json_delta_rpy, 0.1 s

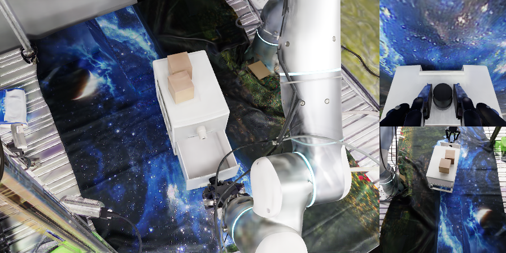R 423 342 70, -12 -56 -82, 98 -20 0, 25. Camera 645 553 1000, -24 -40 -89, -88 48 2

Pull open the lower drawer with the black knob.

{"arm": {"position": {"x": 1.3, "y": 6.0, "z": 0.0}, "grip": 0.00}}
